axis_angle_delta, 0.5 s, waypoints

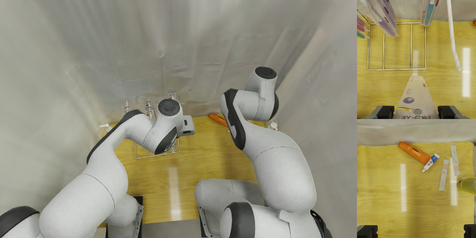R 329 -348 347, -2 0 -100, 3 -100 0, 78. L 258 -25 320, 7 1 -100, 8 -100 -1, 41. Camera -91 -42 1126, 48 -2 -88, -5 -100 -1

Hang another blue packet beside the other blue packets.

right position: 0.0 0.0 0.0; rotation: 0.54 -0.27 0.80 0.1
left position: 2.1 -5.3 -0.5; rotation: -0.21 0.80 0.56 1.7; gripper: 3.6
